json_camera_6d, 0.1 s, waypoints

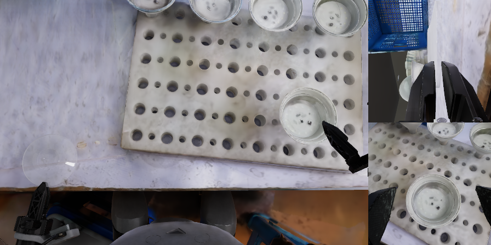R 266 -9 470, -34 -63 70, 92 -36 12, 82. L -301 140 632, 13 -95 28, -6 28 96, 7. Camera 701, 4 -17 -98
{"right": {"position": [0.266, -0.009, 0.470], "rotation": [-0.184, -0.688, -0.702, 0.924, -0.365, 0.115], "gripper": 0.082}, "left": {"position": [-0.301, 0.140, 0.632], "rotation": [0.990, 0.138, 0.024, -0.062, 0.276, 0.959], "gripper": 0.007}}

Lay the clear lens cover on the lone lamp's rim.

{"right": {"position": [0.266, -0.009, 0.470], "rotation": [-0.184, -0.688, -0.702, 0.924, -0.365, 0.115], "gripper": 0.082}, "left": {"position": [-0.269, 0.082, 0.592], "rotation": [0.924, 0.382, -0.026, -0.084, 0.268, 0.960], "gripper": 0.000}}
